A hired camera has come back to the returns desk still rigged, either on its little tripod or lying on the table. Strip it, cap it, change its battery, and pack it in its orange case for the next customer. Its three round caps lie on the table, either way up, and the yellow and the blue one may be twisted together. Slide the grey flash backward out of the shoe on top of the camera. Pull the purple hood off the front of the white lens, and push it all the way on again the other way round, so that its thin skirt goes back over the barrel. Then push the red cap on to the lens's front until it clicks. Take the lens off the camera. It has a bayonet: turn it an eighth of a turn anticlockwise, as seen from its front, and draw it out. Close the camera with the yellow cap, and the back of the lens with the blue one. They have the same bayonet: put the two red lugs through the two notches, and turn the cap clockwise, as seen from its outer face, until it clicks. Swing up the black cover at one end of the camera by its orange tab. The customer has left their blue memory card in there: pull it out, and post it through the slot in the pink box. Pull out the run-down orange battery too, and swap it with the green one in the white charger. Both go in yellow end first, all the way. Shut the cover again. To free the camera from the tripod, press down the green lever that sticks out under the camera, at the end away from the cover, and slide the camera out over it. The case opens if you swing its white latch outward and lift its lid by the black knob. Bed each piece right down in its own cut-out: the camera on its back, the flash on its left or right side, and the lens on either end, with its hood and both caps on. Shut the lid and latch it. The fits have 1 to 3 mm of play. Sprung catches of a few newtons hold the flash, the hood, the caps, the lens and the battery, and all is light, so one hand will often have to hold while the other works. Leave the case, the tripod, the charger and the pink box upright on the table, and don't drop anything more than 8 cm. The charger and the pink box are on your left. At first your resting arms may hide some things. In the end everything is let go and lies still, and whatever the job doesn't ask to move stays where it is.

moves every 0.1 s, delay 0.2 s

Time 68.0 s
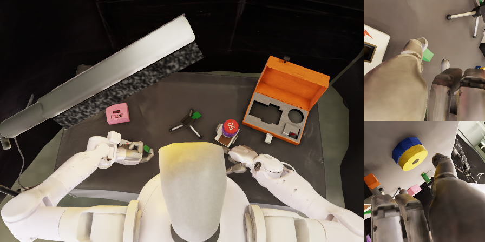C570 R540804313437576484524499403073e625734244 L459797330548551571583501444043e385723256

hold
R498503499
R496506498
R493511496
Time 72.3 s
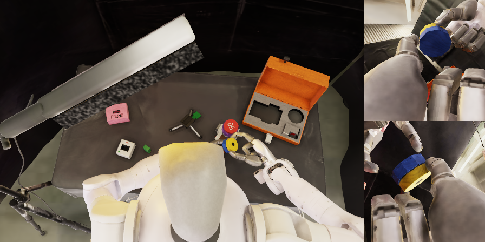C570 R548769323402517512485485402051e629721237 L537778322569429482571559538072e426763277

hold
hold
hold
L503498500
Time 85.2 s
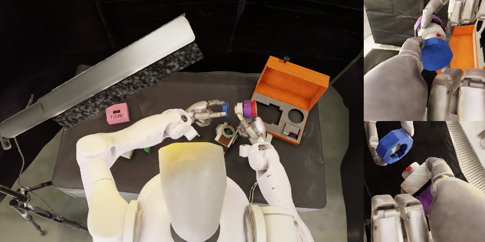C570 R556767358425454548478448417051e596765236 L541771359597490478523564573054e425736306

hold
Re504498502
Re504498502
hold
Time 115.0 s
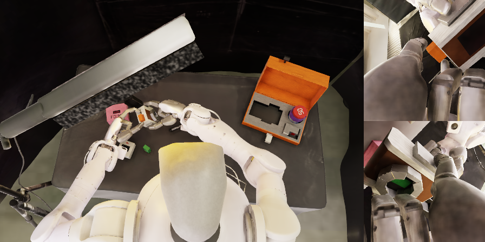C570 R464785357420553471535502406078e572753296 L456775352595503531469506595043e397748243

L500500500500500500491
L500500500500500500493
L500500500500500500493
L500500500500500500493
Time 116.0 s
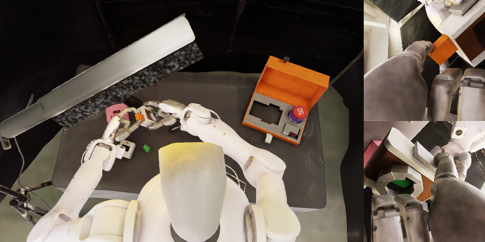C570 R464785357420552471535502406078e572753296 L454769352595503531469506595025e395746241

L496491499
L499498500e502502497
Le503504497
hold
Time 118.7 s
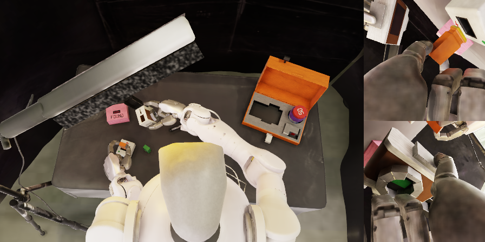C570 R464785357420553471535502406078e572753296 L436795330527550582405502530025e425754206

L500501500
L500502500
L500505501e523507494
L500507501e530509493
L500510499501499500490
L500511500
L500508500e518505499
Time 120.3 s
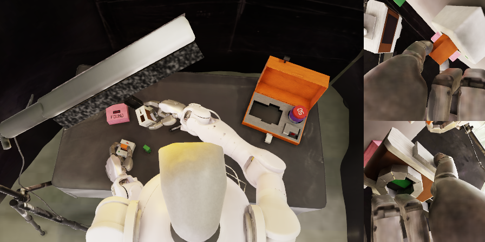C570 R464785357420553471535502406078e572753296 L436803330527550583405501530025e438758205

L500500500500500500513
hold
hold
hold
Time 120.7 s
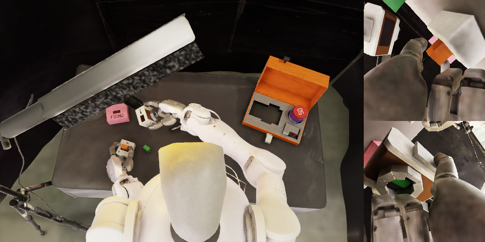C570 R464785357420553471535502406078e572753296 L436804330527549583405502530043e438759205

hold
L500494500
L500488500
L509481498500505499500
L518476495501510498500e497489488
L532489487500516499500e494486487
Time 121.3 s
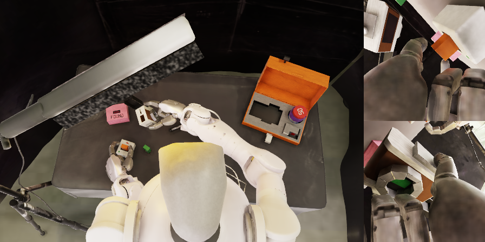C570 R464785357420553471535502406078e572753296 L437800330528549583405502531043e438758204

L543502481498520501500
L535508485497515504500
L525510490496509505500
L512506495498504502500
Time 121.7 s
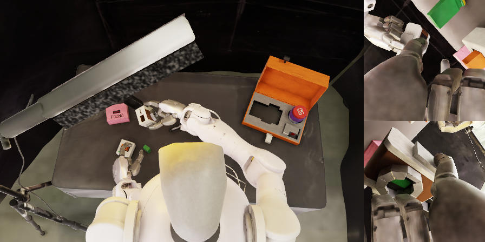C570 R464785357420553471535502406078e572753296 L451797324546550573415502552043e434753200

L502501499
hold
hold
hold
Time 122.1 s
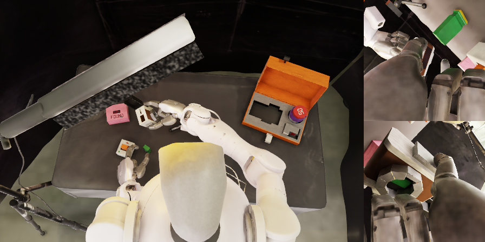C570 R464785357420553471535502406078e572753296 L456799323549553569418501557043e433752200

L503504503
L505508507
L507512511
L509515513
L507511511
L505508508
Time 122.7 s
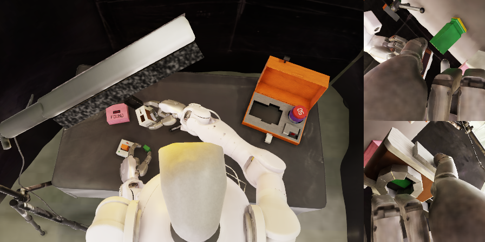C570 R464785357420553471535502406078e572753296 L458803326549553569418501557043e435756203

L502504504500500500472
L500500501500500500472
L500500500500500500491
L500500500500500500493
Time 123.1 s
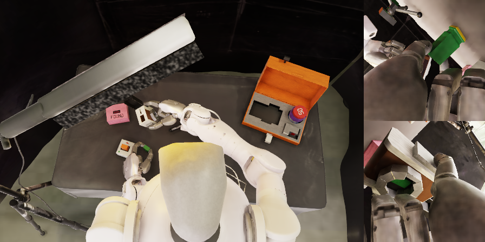C570 R464785357420553471535502406078e572753296 L460806329549553569418501557026e436759206

L500500500500500500493
L500500500500500500493
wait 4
L500495500
L500490500
L497478502497505498490
L494468504495509496490
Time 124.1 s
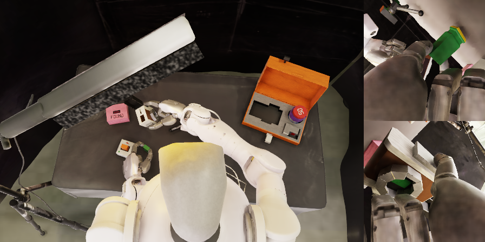C570 R464785357420553471535502406078e572753296 L460805329549553569418501557025e435758206

L484458507495514492490
L475451510494518489490
L472449514500519487490
L470450517506518485490
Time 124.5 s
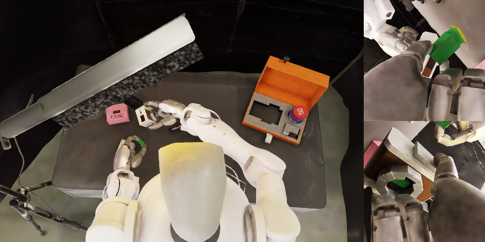C570 R464785357420553471535502406078e572753296 L454789331565551556429514569025e424754207

L480455526513518483490
L491457534519517481490
L507471533518513485490
L520485529516509490490
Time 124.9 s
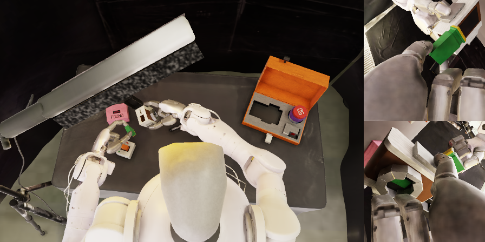C570 R464785357420553471535502406078e572753296 L444769341589525539456518588025e412753217

L517495517509504495490
L511500507503501499490
L505502502
hold
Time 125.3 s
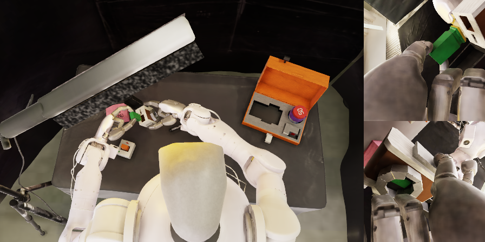C570 R464785357420553471535502406078e572753296 L450763351595507531468506595025e411759231

hold
hold
L501501501499499500490
L501501501
L503504500498499500490
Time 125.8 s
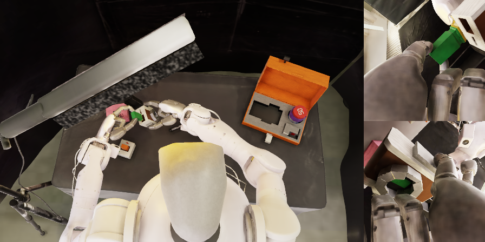C570 R464785357420553471535502406078e572753296 L451763351595507531468506595025e412760231

L504506501498498500490
L504508501
L504509501
L503506501
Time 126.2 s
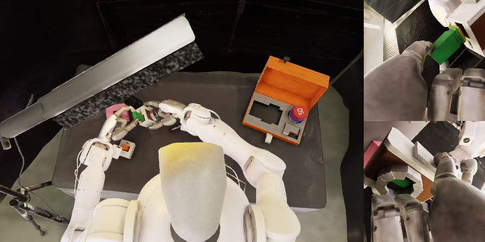C570 R464785357420553471535502406078e572753296 L452765351594508533466508594025e413760231

L502504500
L501502500
hold
hold
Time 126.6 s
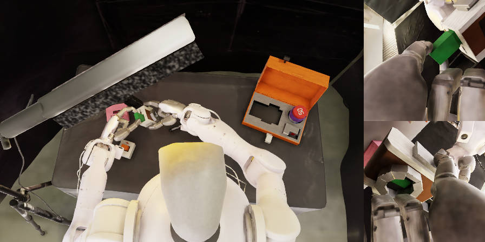C570 R464785357420553471535502406078e572753296 L453768352594508533466508594025e414761232

hold
L503505501
L505510501
L505510501
L506510501
L506511501
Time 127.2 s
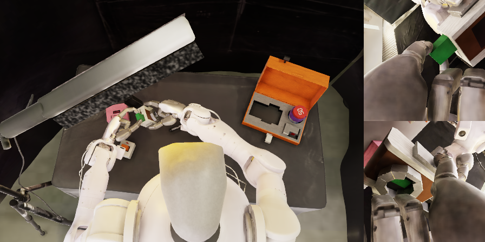C570 R464785357420553471535502406078e572753296 L455771352594508533466508594025e415762232

L506511501
L503506501
L501502500
L501502499
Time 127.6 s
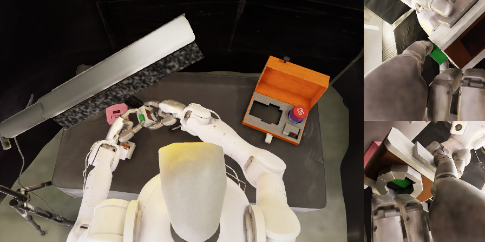C570 R465786358420553472534501406078e572753296 L457774353594508534466507594025e416763233

L501502499
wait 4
L501502500499500500523
L501502500499500500523
L501502499499500500514
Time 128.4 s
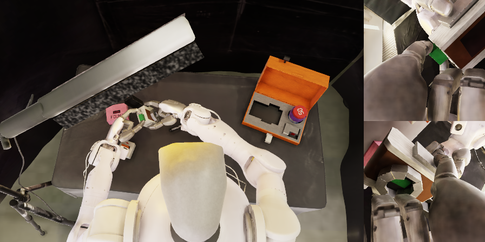C570 R465786358420553472534501406078e572753296 L457774353594507534466507594028e416763233

hold
hold
hold
hold
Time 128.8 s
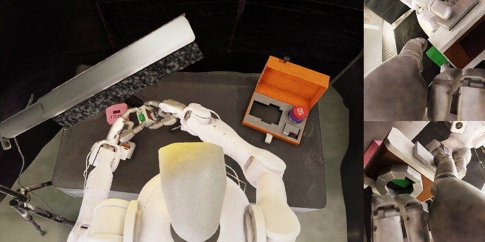C570 R465785358420553472534502406078e572753296 L457775352594507534466508594043e416763233

L493488499
L486474497
R501503509505498494490 L492484498
R500503516510497490490 L499498499
R499504526519493486490
R501509535527490481490
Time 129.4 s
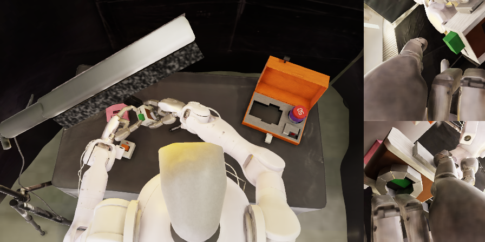C570 R464786360423558473537505407078e571750298 L454768352594508534466508594043e414761232

R503507535531488483490
R506510531532486484490
R509508524532486486490 L497497504493498498500
R510504518533485489490 L494494508487495496500
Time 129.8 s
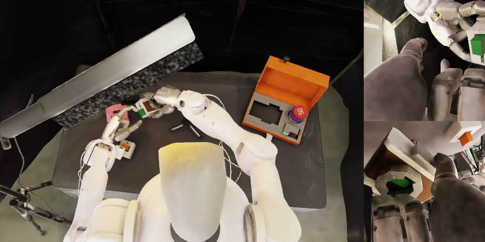C570 R465789374445583492555530422078e563741306 L454768352594508534466508594043e414761231

R512497510533484491490 L487491515478490493487
R512490502533484492490e521480509 L482490520470485490487
R510489499525489495490e521478508 L480494522470481489475e491497514
R507487497517493497490 L478500523472479488480e465478523
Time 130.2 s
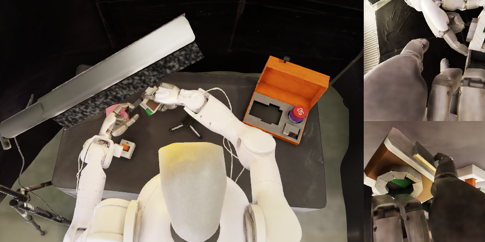C570 R469789379456587525577550460078e563735309 L450766357590510543457536583036e413761233

R504492499509497499490 L481510519478477485483
R502498502 L484518516484474483490
Re498490504 L494524505493477482500e499500503
Re497488504 L502526495501480483500e518514489
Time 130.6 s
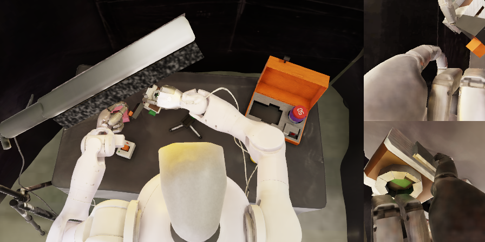C570 R471786378456581538582554479078e569728312 L441768366573512567448573544000e405756239

R501498502 L508525484502487489500
L513521476502494495500
L518520477502496498500
L522521480502496499500e513505486
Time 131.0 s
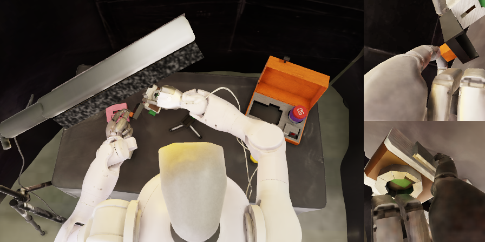C570 R471786378456581539582554479078e568726312 L443778362556499583455583532000e410759235

L527519488501497499500e515508494
Re497492503 L530519494501497498500
Re497492503 L530515503502497498500
L530513509502497499500
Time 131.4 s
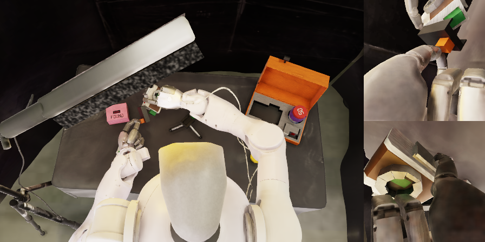C570 R472786379457581539581554479078e568726313 L453787355551496586455583531000e417763230

L522508509502497499500
L515505508
L507502505
L503499502
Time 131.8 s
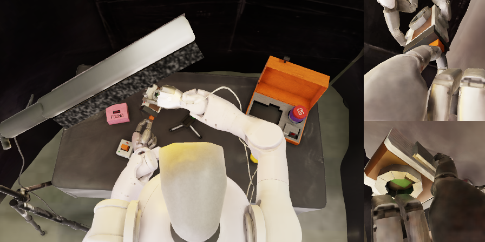C570 R472786379457581539581554479078e568724313 L464792358548493588455584532000e427769233

R498500499 L502499500e505501498
R498500499
R498500498 L502499500
R499500498
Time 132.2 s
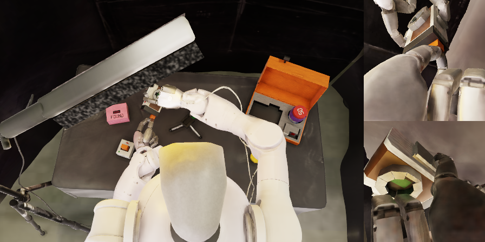C570 R472786379457581539582554478078e568724313 L465792359547493588455583531000e429770234

R499500498
R498500498
R498500499
R498500499 L498499493500500500514
R498500498 L494499485500500500505
R512499501496499498490 L491499484500500500512
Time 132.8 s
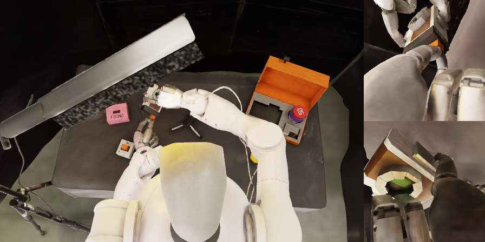C570 R472786379457581539582554479078e568724313 L465792358547493588455584531001e429769233

R524497505493499497490 L492496485500500500512
R542495509489499495490 L496495491500500500531
R556494509484498492490 L499496496500500500526e505500493
R561493509484501491490 L499495498500500500537e507501494
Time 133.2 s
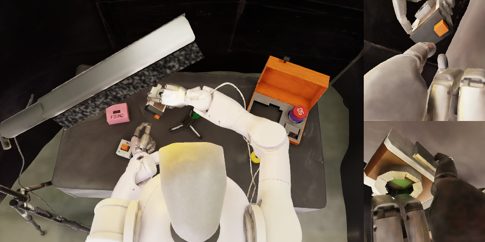C570 R479785380459586531584549476078e571722313 L462790352547492588455584532020e427767227

R560493506486503491490 L500495499500500500527
R560493504488506490490e521474499 L500493498500500500535
R558493501489508490490e517459500 L500492497500500500525
R560494499490512489490 L499490497500500500518
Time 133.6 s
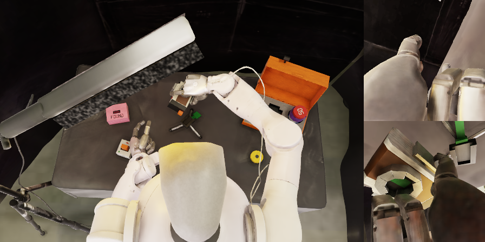C570 R505783382472595511588530465078e580716312 L462788351548492588455584532068e428767225

R562495498492516488490 L499488497500500500509e504499494
R563499495494521490490 L499494498500500501505e508501494
R564501493495524491490
R564505491497527492490
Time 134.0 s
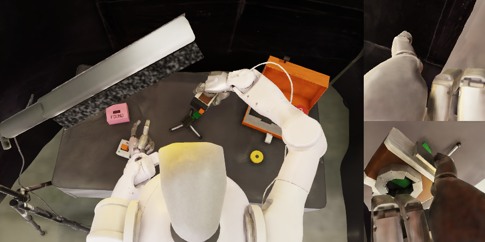C570 R531781381489599501582510443078e591702309 L462784350548492588455583532092e428766224

R563507491499530493490
R562511489499532495490
R562515489500534497490 Le509502497
R561519490501536498490 Le510502496
